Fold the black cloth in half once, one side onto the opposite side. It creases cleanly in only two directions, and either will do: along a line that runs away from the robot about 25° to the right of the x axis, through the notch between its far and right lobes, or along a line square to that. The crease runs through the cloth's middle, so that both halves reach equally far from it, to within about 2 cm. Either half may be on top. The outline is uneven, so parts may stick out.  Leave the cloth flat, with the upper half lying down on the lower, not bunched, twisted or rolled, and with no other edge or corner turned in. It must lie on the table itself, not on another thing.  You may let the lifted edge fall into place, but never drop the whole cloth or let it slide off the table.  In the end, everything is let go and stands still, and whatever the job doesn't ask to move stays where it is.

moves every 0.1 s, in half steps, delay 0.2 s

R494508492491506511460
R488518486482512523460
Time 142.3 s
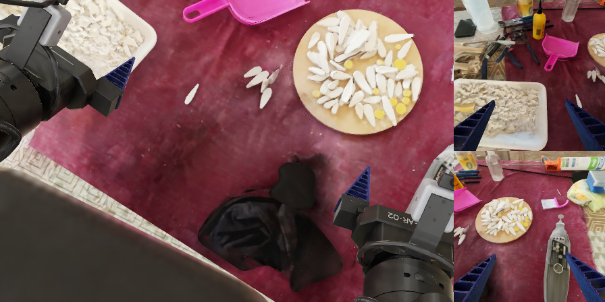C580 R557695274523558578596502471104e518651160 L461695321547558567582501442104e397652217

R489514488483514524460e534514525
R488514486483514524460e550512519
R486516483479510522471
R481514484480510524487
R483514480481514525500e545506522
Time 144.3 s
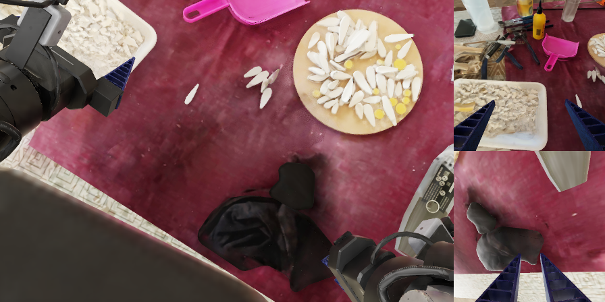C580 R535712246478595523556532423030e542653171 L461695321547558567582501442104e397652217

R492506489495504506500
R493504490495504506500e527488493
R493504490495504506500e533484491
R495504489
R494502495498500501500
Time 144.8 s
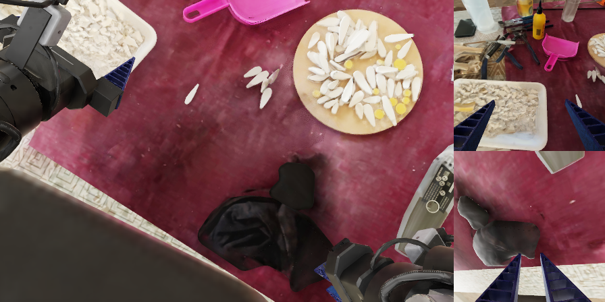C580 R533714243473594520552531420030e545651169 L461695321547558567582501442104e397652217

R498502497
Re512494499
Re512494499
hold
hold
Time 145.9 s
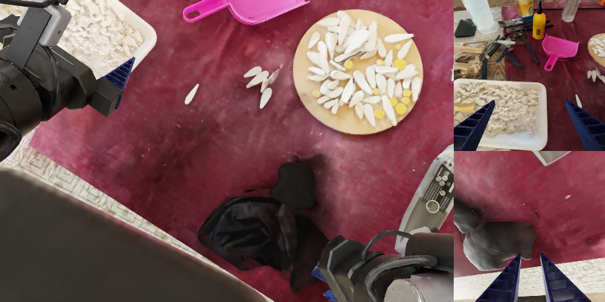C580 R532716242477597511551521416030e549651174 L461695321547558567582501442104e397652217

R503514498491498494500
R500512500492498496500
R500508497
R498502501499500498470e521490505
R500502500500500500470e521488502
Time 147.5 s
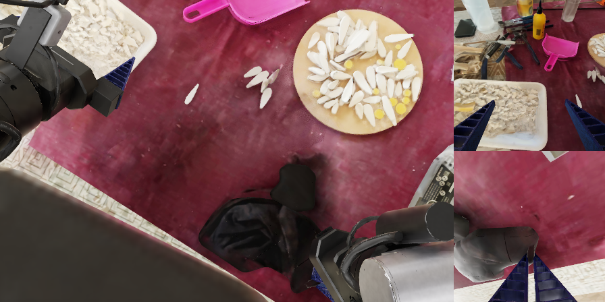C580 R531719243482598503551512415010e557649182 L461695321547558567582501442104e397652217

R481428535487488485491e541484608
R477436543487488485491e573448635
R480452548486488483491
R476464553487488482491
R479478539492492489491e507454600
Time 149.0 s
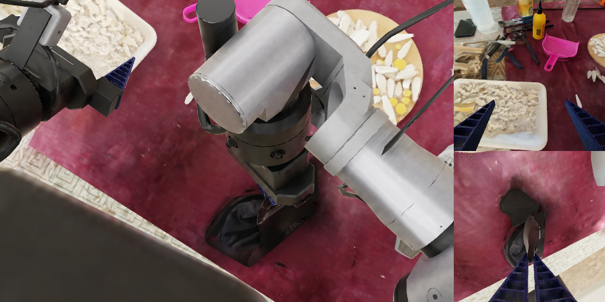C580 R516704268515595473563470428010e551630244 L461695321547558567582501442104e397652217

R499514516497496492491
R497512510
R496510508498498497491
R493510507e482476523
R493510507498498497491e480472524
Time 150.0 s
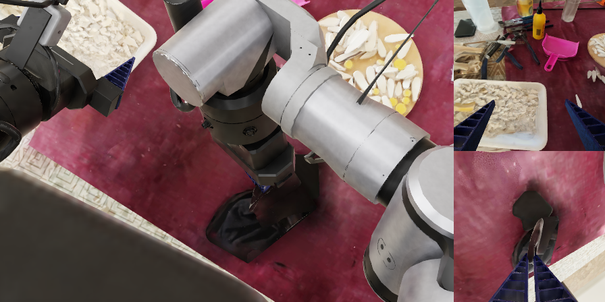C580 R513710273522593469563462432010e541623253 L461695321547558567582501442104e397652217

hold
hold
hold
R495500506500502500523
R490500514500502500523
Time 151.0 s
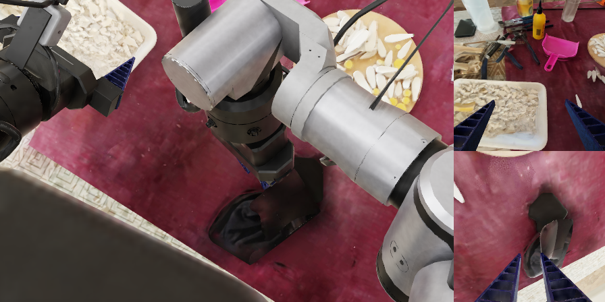C580 R512713276516596477566472430031e544622252 L461695321547558567582501442104e397652217

R499486491515498514500
R503446490516498516519
R511420480514498517519
R523408474518498519530
R529408465522498521521
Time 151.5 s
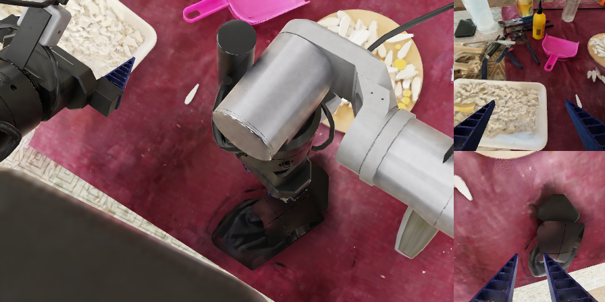C580 R513709275502600491568492427044e561619244 L461695321547558567582501442104e397652217

R516448474512500514511e556482441
R498486490e511506480
R492500496
R494498499
R494498499
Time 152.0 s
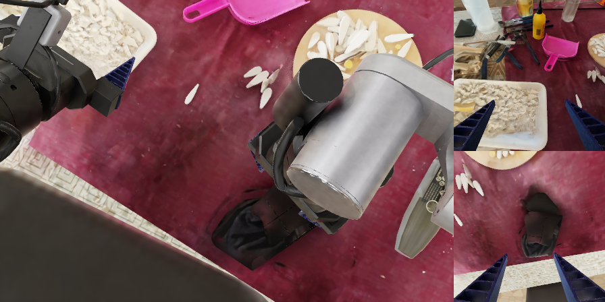C580 R518696270491600502568507427069e576613232 L461695321547558567582501442104e397652217

R494500499
hold
hold
hold
hold
hold
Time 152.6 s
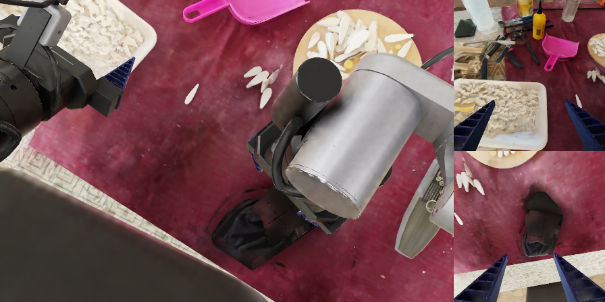C580 R518695270491600502568507427069e576613232 L461695321547558567582501442104e397652217

hold
hold
hold
hold
hold
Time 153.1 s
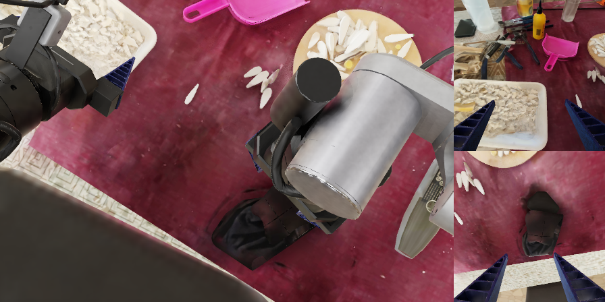C580 R518695270491600502568507427069e576613232 L461695321547558567582501442104e397652217

hold
hold
hold
hold
hold
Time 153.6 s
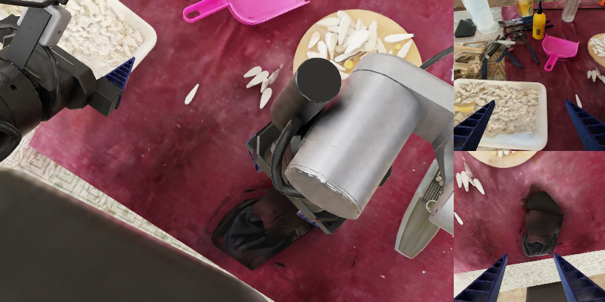C580 R518695270491600502568507427069e576613232 L461695321547558567582501442104e397652217

done
